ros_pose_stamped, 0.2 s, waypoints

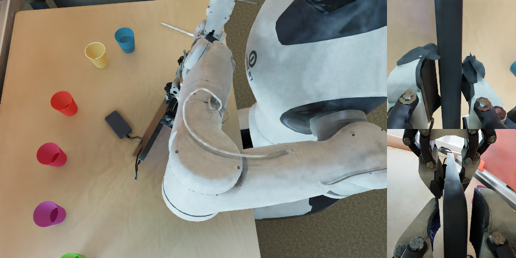R 275 -109 248, 43 86 27, 78 -50 38, 26. L 320 -40 236, 42 -7 -91, 79 -46 40, 17. Camera 291 335 993, -3 -35 -94, -100 10 0
right_pose: {position: {x: 0.2754, y: -0.1087, z: 0.2483}, orientation: {x: -0.440, y: -0.417, z: -0.746, w: 0.276}}
right_gripper: {position: 0.0259}
left_pose: {position: {x: 0.3202, y: -0.0396, z: 0.2357}, orientation: {x: 0.839, y: 0.499, z: 0.165, w: 0.139}}
left_gripper: {position: 0.0166}

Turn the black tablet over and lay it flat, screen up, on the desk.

right_pose: {position: {x: 0.2758, y: -0.1094, z: 0.2444}, orientation: {x: -0.446, y: -0.419, z: -0.742, w: 0.275}}
right_gripper: {position: 0.0318}
left_pose: {position: {x: 0.3204, y: -0.0395, z: 0.2359}, orientation: {x: 0.839, y: 0.500, z: 0.165, w: 0.139}}
left_gripper: {position: 0.0000}
